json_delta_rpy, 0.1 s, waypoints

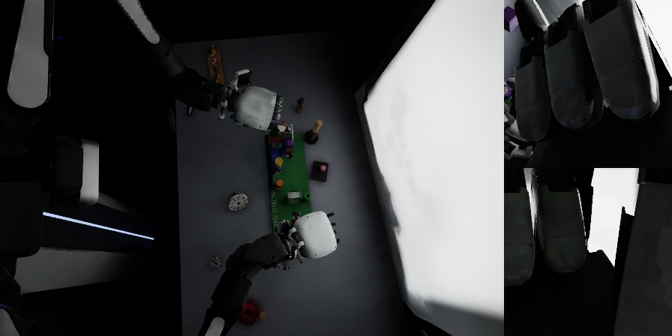R 484 -64 117, -2 60 -80, -100 -3 0, 26, tips 33 98 69, 35 45 75, 22 72 5, 35 72 -11, 50 70 -24. L 441 209 151, 17 -35 -92, 84 -44 32, 89, tips 29 -131 75, 34 -14 79, 19 -71 12, 34 -70 -2, 41 -78 -26. Camera 358 -130 866, 3 29 -96, 99 -11 0

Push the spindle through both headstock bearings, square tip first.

{"right": {"position": {"x": 1.1, "y": -0.6, "z": 0.0}, "rotation": {"roll": -0.7, "pitch": -0.6, "yaw": -0.5}, "grip": 0.48, "thumb": {"thumb_x": -0.5, "thumb_y": 4.8, "thumb_z": 0.8}, "index": {"index_x": -0.1, "index_y": -3.8, "index_z": 1.1}}, "left": {"position": {"x": 0.4, "y": -0.1, "z": 0.2}, "rotation": {"roll": -0.1, "pitch": 0.2, "yaw": -0.2}, "grip": 1.00, "thumb": {"thumb_x": 0.2, "thumb_y": 0.7, "thumb_z": 0.1}, "index": {"index_x": 0.2, "index_y": -0.7, "index_z": 0.0}}}
